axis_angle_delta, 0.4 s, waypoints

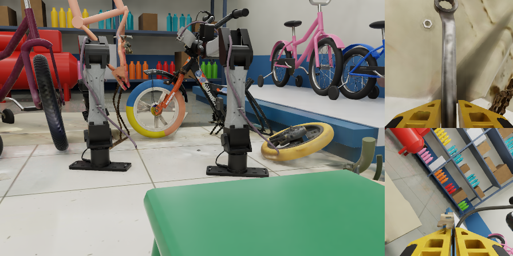R 482 -14 430, 84 51 15, 19 -55 81, 2. L 349 366 63, 54 4 -84, 46 -85 25, 13. Camera -1040 -187 361, 97 10 -20, 10 -99 1

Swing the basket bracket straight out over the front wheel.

right position: 0.1 -0.6 -0.6; rotation: -0.87 -0.47 0.12 1.6; gripper: 0.0
left position: 3.8 3.9 0.4; rotation: -0.44 -0.75 -0.49 0.7; gripper: 0.0
